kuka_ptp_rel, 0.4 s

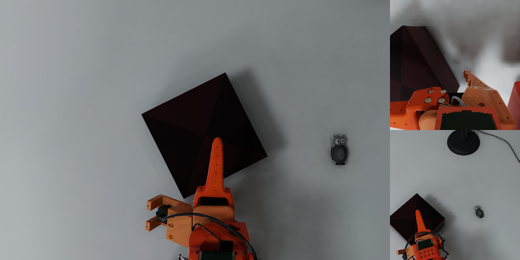R joints 2 -67 85 55 3, 118 -4 28, 29 -1 -96, -96 2 -29, 115. Camera 190 33 606, 2 -2 -100, 2 -100 2

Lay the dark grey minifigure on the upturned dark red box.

PTP_REL {A1 2.14, A2 7.35, A3 -27.03, A4 21.24, A5 -3.40}
GRIP(115.2)
